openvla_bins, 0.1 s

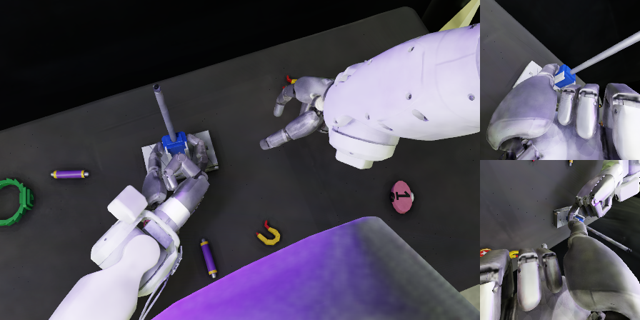R 63 -48 713, -55 47 69, -34 63 -70, 72, tips -39 -54 204, -36 -137 202, -14 -76 99, 6 -79 90, 22 -88 79. L -116 -30 767, -26 -90 35, 97 -24 11, 40, tips -48 72 198, -44 122 198, -18 73 100, 1 74 93, 22 80 85. Camera 789, 0 -38 -93

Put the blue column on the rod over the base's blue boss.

128 128 128 128 128 128 200 128 128 128 128 128 128 128 128 128 128 128 128 128 128 128 128 128 128 128 128 128 0 128 128 128 128 128 128 128 128 128 128 128 128 128 128 128
